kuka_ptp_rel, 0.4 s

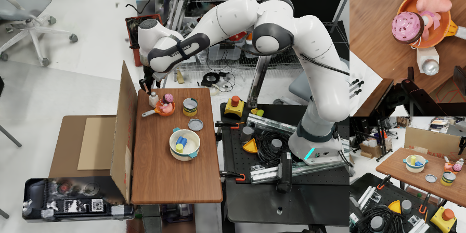R joints -13 36 -5 -93 3 129 19, 658 -198 102, -1 0 -100, 61 79 -1, 56. Camera 492 858 1188, 4 -64 -77, -100 -7 0

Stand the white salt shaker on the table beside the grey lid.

PTP_REL {A1 -0.16, A2 3.05, A3 0.25, A4 -0.61, A5 0.14, A6 3.64, A7 -0.38}
